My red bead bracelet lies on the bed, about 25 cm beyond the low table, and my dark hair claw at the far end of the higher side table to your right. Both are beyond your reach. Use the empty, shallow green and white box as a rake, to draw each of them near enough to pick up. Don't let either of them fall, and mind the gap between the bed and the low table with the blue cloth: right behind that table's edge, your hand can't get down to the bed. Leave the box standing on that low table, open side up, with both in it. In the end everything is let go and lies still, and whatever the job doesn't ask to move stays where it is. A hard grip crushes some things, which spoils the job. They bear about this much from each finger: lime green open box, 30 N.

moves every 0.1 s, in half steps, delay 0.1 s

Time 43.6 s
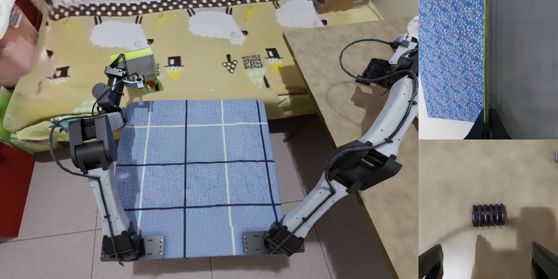C564 R635630374529570566591500459070 L419647413519469593486593534002

L509486477497510497500
L509486484497508497500
L507488486497506497500
L508486488497506497500
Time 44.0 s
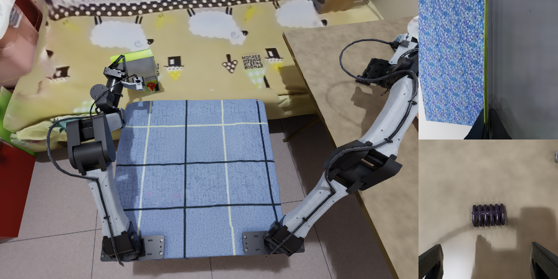C564 R635630374529570566591500459070 L420647412522470593487593534002

L506486488497506497500
L506486488497506497500
L504488491
L501490494
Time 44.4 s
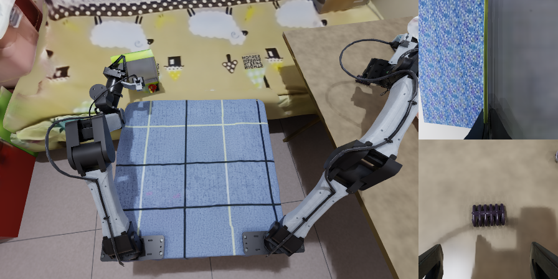C564 R635630374529570566591500459070 L421646411523470593489594533002

L499494496
hold
hold
hold
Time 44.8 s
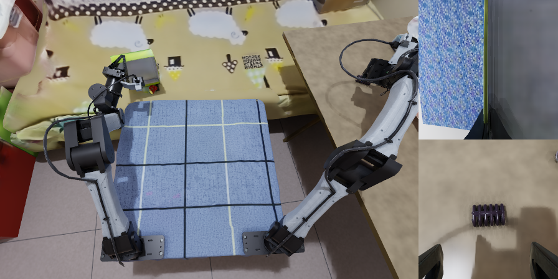C564 R635630374529570566591500459070 L421645410524470592490594533002

hold
R507516511500498500505 L496496509
R512530524500498500505 L493492516
R518544533 L490470527
R519560541498496500500 L487452536
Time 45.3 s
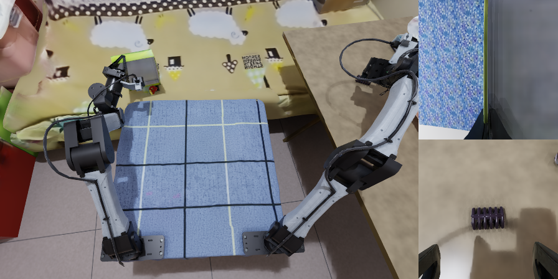C564 R637631376529569566591500459074 L420645411524473593490595530002

R517562539 L501416531504504499500
R513554538 L517394521501510496500
R509546533 L556372504487524480500
R507548529 L592340490480536466500
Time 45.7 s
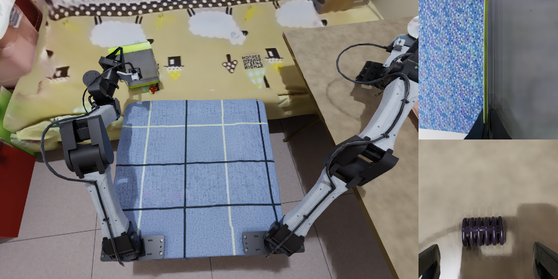C564 R640639381529569566591500460074 L419639416525482595496598519002

R504544528 L614344477470538456500
R501542522 L629366471462538449500
R500548516497496503500 L622424469452532449500
R497556515493496504500 L610470469444526451500
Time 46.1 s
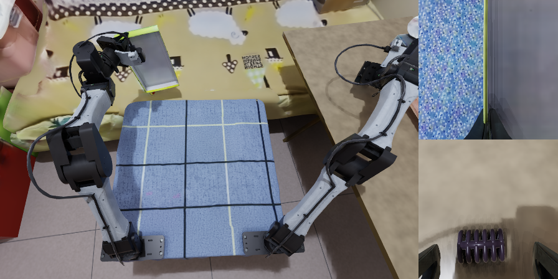C564 R642641384530567568592499460074 L436621411537501593522597491002

R496552511493496504500 L600516470437518455500
R496542509495496503500 L597532466434516459500
R493536508495496503500 L596546460433514466500
R493532506495496503500 L594552454436512469500
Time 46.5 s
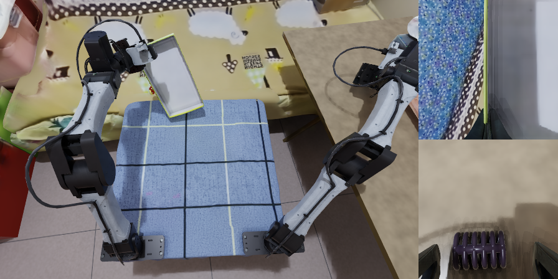C564 R642644384530568567592500460074 L449634404546534582539575447002

R493530506495496503500 L593568450435512476500
R493530506495496503500 L595584446434514478500
R493528506495496503500 L595598448437514485500
R493524506 L594624452436516490500
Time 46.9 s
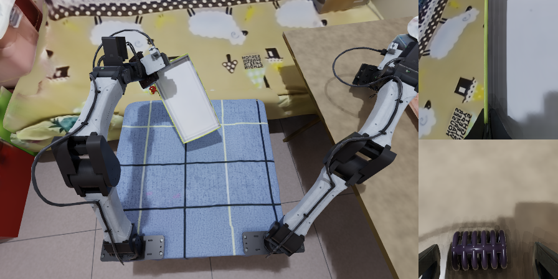C564 R642645384529568567592500460074 L459645393552556564543548423002

R495514503 L590652453434518496500
R496504501 L588666452435518502500
R498496500 L585666450443520511500
R498496500 L583660451451522517500
